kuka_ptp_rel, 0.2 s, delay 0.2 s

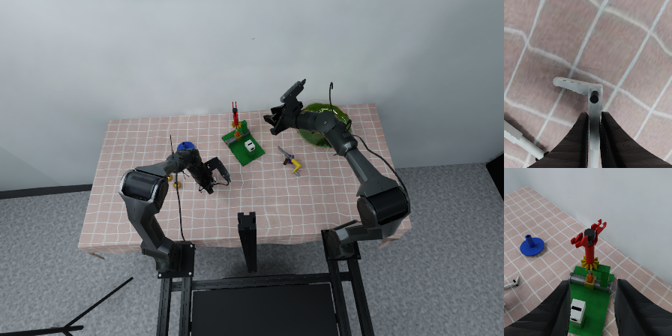R joints 15 80 -67 51 34 -62, 372 -87 304, 60 62 -50, 72 -69 -1, 32. L joints -19 103 -50 -19 40 58, 260 161 33, -2 -15 -99, -90 -42 9, 7. Camera -187 8 1011, 46 -2 -89, -8 -100 -2

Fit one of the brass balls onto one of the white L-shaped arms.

R: GRIP(32.2)
L: PTP_REL {A1 0.08, A2 -0.11, A3 -0.36, A4 0.12, A5 0.52, A6 -0.10}
L: GRIP(0.0)
